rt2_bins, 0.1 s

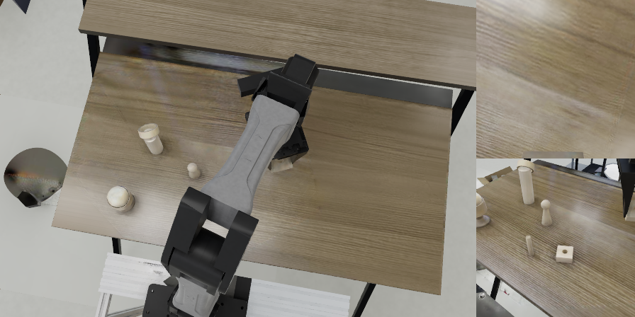R 302 -115 88, 3 -1 -100, 44 -90 2, 40. Camera 67 -74 969, 25 5 -97, 18 -98 0

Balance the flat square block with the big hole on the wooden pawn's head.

0 126 138 130 128 129 125 159
